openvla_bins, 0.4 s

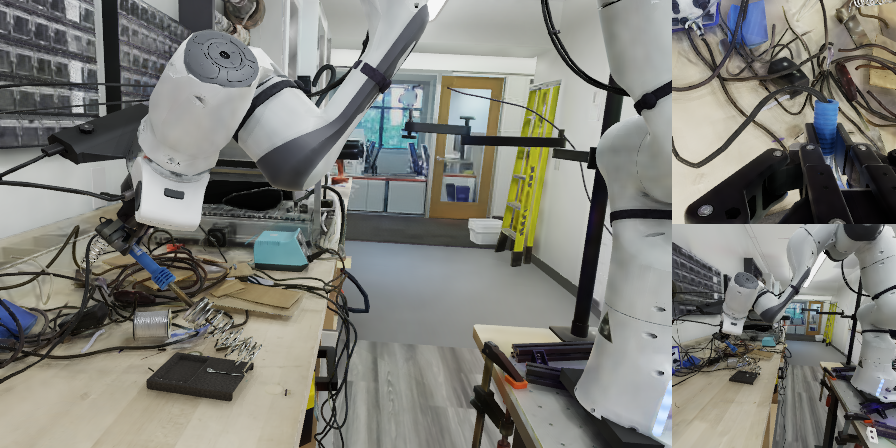R -294 27 649, -55 53 64, 45 -46 76, 17. Camera 371, 5 -98 -21

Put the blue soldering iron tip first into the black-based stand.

138 136 125 128 125 126 0
